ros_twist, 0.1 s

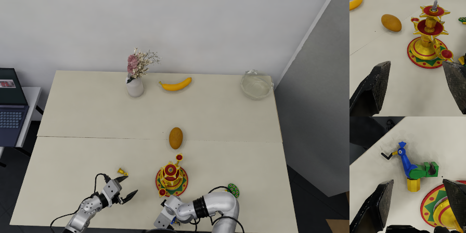R 185 -16 62, -2 3 -100, 57 82 2, 58. L 263 150 156, 58 -69 -42, -77 -64 0, 61. Camera 72 -42 1107, 46 3 -89, 3 -100 -2

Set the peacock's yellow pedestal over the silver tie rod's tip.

right_twist: {linear: {x: -0.007, y: 0.004, z: -0.002}, angular: {x: -0.05, y: 0.00, z: 0.10}}
right_gripper: {position: 0.059}
left_twist: {linear: {x: 0.000, y: 0.000, z: 0.000}, angular: {x: 0.00, y: 0.00, z: 0.00}}
left_gripper: {position: 0.062}
